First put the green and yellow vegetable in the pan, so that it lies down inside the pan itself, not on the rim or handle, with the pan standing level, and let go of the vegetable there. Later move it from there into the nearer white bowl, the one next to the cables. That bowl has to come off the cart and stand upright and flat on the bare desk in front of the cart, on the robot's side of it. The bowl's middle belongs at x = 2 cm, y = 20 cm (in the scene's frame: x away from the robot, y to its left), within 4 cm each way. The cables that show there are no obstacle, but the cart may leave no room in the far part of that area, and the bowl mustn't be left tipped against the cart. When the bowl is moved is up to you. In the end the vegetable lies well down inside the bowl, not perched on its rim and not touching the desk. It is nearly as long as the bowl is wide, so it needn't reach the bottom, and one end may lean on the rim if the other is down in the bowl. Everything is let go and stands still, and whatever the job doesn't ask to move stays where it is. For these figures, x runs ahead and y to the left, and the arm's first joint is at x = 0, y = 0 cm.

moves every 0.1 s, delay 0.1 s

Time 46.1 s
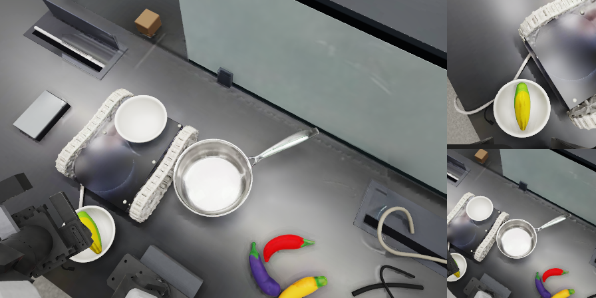C571 R429632246478591534586502551074

hold
hold
hold
hold
hold
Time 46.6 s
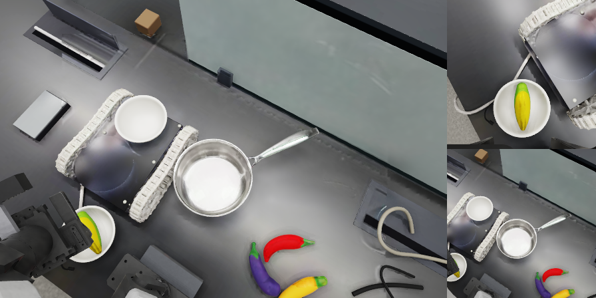C571 R429632246478591534586502551074

done
